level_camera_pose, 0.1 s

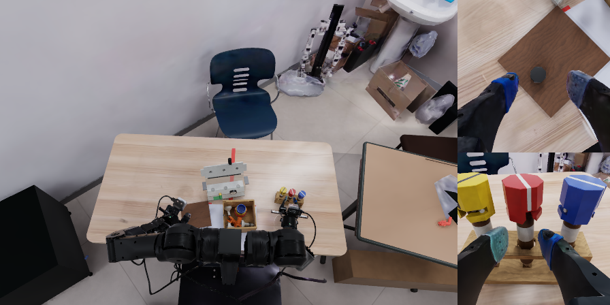R 298 1251 480, 16 10 98, 99 0 -16, 29. L -191 1230 401, 35 75 56, 84 0 -54, 45. Camera 1324, 1 86 50, 100 -1 0
R575813370516510598599500484029 L452807350535575556584500446045

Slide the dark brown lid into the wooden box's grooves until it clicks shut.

R574811364518510598598500482029 L450813347537576553582500443047
